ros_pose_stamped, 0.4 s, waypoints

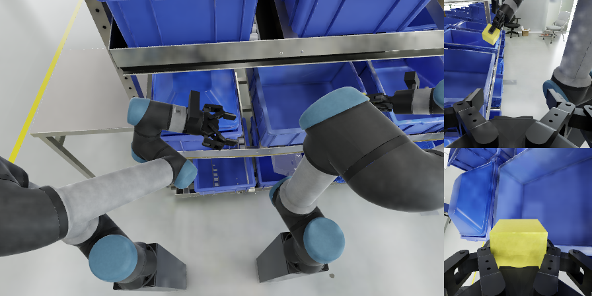R 413 -506 307, 49 67 -57, 18 -71 -68, 52. L 315 -68 346, -5 -93 -35, -100 5 0, 85. Camera -110 -1 964, 51 -3 -86, -8 -100 -1
right_pose: {position: {x: 0.4128, y: -0.5061, z: 0.3072}, orientation: {x: -0.885, y: 0.015, z: -0.269, w: 0.381}}
right_gripper: {position: 0.0521}
left_pose: {position: {x: 0.3148, y: -0.0679, z: 0.3456}, orientation: {x: 0.566, y: -0.596, z: 0.392, w: 0.413}}
left_gripper: {position: 0.0847}

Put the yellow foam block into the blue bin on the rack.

right_pose: {position: {x: 0.4452, y: -0.6813, z: 0.2873}, orientation: {x: -0.884, y: -0.001, z: -0.378, w: 0.276}}
right_gripper: {position: 0.0124}
left_pose: {position: {x: 0.3150, y: -0.0680, z: 0.3458}, orientation: {x: 0.567, y: -0.596, z: 0.392, w: 0.413}}
left_gripper: {position: 0.0850}
